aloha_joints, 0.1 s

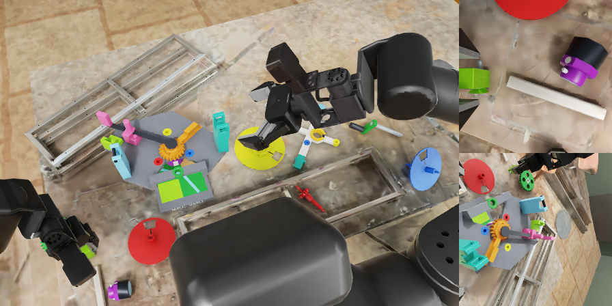R joints -83 -82 65 -138 -99 45 0, 387 -123 327, 45 69 -57, 84 -55 0, 106. L joints 54 124 23 -112 -15 -18 -45, 345 299 52, 0 1 -100, -32 95 1, 46. Camera 12 44 877, 48 -18 -86, -35 -94 0
[0.951, 2.172, 0.397, -1.962, -0.270, -0.322, -0.787, 0.43, -1.449, -1.427, 1.137, -2.408, -1.733, 0.778, 0.002, 1.00]

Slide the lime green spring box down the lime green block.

[0.974, 2.181, 0.402, -1.954, -0.280, -0.305, -0.774, 0.43, -1.449, -1.427, 1.137, -2.408, -1.733, 0.778, 0.002, 1.00]
